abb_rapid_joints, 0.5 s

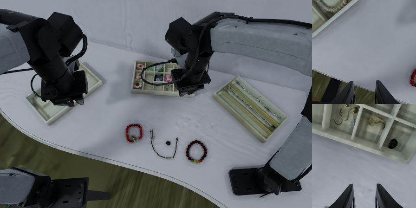R joints 35 108 80 -62 -4 23, 276 -100 75, -4 5 -100, 22 -97 -6, 24. L joints -21 85 66 -72 0 -31, 230 222 126, -1 0 -100, 18 -98 0, 24. Camera -22 31 593, 45 -6 -89, -6 -100 3
T_ROB_R: MoveAbsJ [35.3,108.0,80.4,-62.3,-3.7,22.9], vmax, fine, tool0;
T_ROB_R: g_MoveTo 24.2;
T_ROB_L: MoveAbsJ [-20.7,85.0,66.3,-71.8,0.4,-30.8], vmax, fine, tool0;
T_ROB_L: g_MoveTo 23.7;

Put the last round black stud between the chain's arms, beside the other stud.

T_ROB_R: MoveAbsJ [29.1,116.7,91.4,-69.9,-3.6,34.7], vmax, fine, tool0;
T_ROB_R: g_MoveTo 24.5;
T_ROB_L: g_MoveTo 24.6;
